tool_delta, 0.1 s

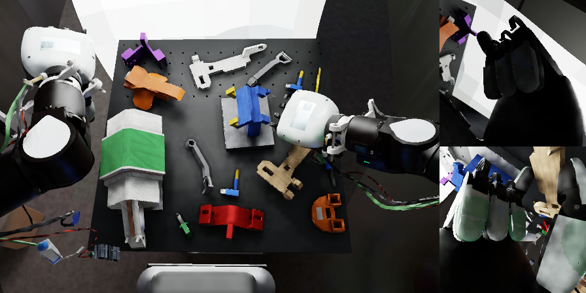R 148 656 278, -18 96 -21, 76 0 -65, 31, tips 40 98 68, 43 45 77, 23 76 1, 39 72 -12, 53 71 -25. L -253 510 318, 14 96 26, -18 -23 96, 63, tips 31 -117 78, 35 -31 87, 15 -76 10, 30 -76 -4, 44 -76 -15. Camera 700, -2 92 39, 100 3 0

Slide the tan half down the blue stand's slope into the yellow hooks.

R493495484501500497485t500501500i500499500 L500500500500500500496t500500500i500500500
